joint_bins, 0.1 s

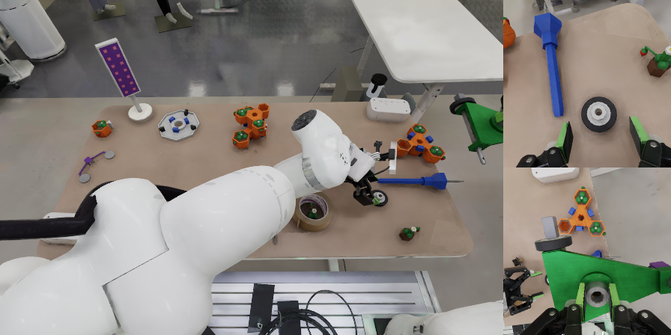R joints 9 -33 -26 -129 -10 109 1, 416 -567 284, 19 3 -98, -20 -98 -7, 30. L joints -83 47 33 -82 -82 134 93, 363 -342 43, -14 -69 -71, -98 20 0, 72. Camera -10 -1 721, 56 2 -83, 0 -100 -2

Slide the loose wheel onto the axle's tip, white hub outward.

128 128 128 128 128 128 128 0 128 131 128 131 127 129 127 211
